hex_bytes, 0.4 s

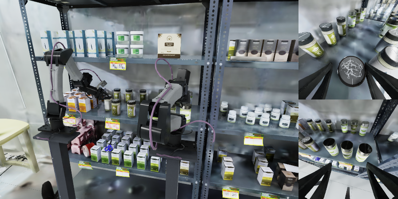R 142 298 929, 1 48 88, 100 0 -1, 80. L -297 375 1236, 83 45 32, 36 -1 -93, 71. Camera 477, 0 31 95, 100 0 0

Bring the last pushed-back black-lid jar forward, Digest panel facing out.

8008008008008008001A08108037F87FC7F680751D
